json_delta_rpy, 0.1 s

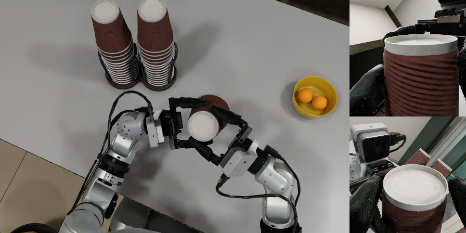R 292 14 289, 22 97 9, 77 -23 59, 70. L 306 17 267, 24 -88 41, -70 -45 -55, 70. Camera 67 -16 961, 31 13 -94, 38 -92 0

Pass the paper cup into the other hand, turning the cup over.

{"right": {"position": {"x": -0.4, "y": 0.0, "z": 0.0}, "rotation": {"roll": 0.1, "pitch": 0.3, "yaw": 0.0}, "grip": 0.82}, "left": {"grip": 0.87}}
